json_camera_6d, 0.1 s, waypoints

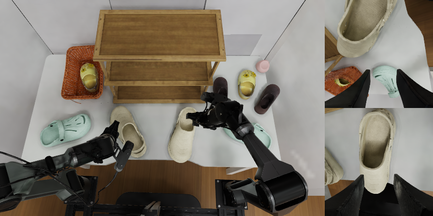R 149 64 887, -27 27 92, 95 22 21, 43. L -212 124 866, -20 3 98, -44 89 -11, 41. Camera 1021, -1 -37 -93
{"right": {"position": [0.149, 0.064, 0.887], "rotation": [0.146, -0.937, 0.317, 0.952, 0.220, 0.212], "gripper": 0.043}, "left": {"position": [-0.212, 0.124, 0.866], "rotation": [0.875, 0.456, 0.165, -0.442, 0.890, -0.114], "gripper": 0.041}}

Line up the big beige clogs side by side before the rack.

{"right": {"position": [0.131, 0.050, 0.906], "rotation": [0.142, -0.946, 0.291, 0.952, 0.211, 0.222], "gripper": 0.042}, "left": {"position": [-0.194, 0.127, 0.878], "rotation": [0.745, 0.635, 0.204, -0.617, 0.772, -0.149], "gripper": 0.040}}
